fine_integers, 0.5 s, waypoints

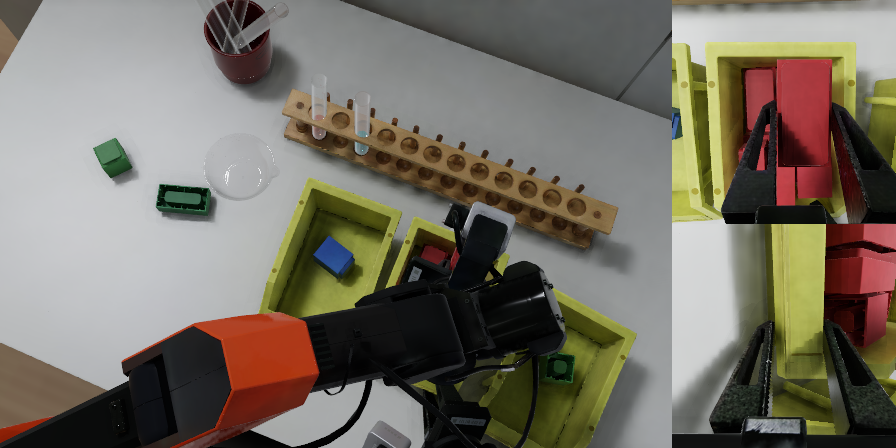R 285 -44 43, 66 46 -59, 66 3 75, 27. L 397 -18 126, 57 1 -82, 3 -100 1, 31. Camera 178 29 937, 25 12 -96, 42 -91 0
28469,-4410,4262,15822,20475,12490,2697,39679,-1755,12614,-29973,-474,-9381,3099

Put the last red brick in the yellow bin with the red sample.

28470,-4412,4263,15824,20473,12490,1400,40053,-2174,11343,-29939,-466,-9337,1921
